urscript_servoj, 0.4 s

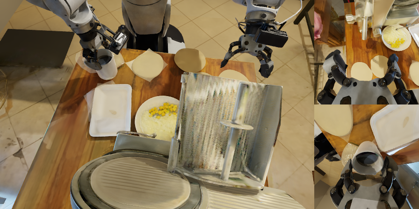R joints -9 -40 0 -115 -17 1 74, 344 -132 113, 6 17 -98, 91 -40 -1, 90. L joints 87 -76 -111 -117 58 -25 -64, 462 338 189, 79 -22 -57, -27 -96 0, 120. Camera 813 73 664, -45 0 -89, 0 100 0
servoj([-0.1581, -0.7025, -0.0082, -2.0005, -0.2904, 0.0216, 1.2962]) # right
rq_move(65) # right
servoj([1.5176, -1.3218, -1.9304, -2.0481, 1.0144, -0.4332, -1.1212]) # left
rq_move(0) # left

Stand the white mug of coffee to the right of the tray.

servoj([-0.1503, -0.5746, 0.0232, -1.8834, -0.2363, 0.0619, 1.2660]) # right
rq_move(128) # right
